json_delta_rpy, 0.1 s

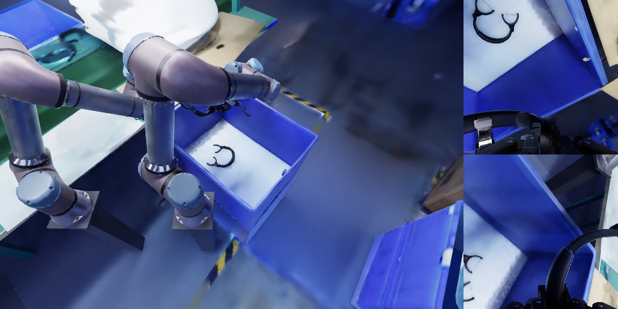R 475 -299 108, -9 67 -74, 11 74 66, 20. L 548 -219 170, 34 -69 -64, 94 26 23, 16. Camera -303 -409 941, 53 0 -85, 1 -100 0

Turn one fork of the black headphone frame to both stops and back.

{"right": {"grip": 0.01}, "left": {"rotation": {"roll": 3.9, "pitch": -6.8, "yaw": -6.7}, "grip": 0.00}}
